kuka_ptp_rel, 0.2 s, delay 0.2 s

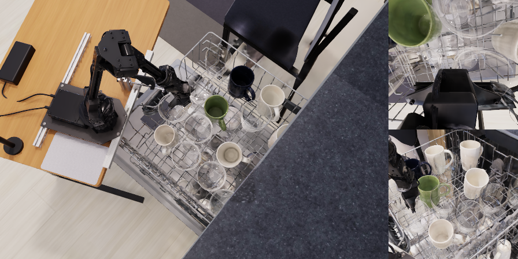R joints 34 21 46 15 14 54, 204 157 112, 8 16 -98, -55 -81 -17, 5. Camera 366 -236 1118, -9 29 -95, 96 29 0

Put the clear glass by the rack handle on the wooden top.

PTP_REL {A1 0.90, A2 -0.19, A3 -6.52, A4 -3.53, A5 12.40, A6 4.57}
GRIP(0.0)
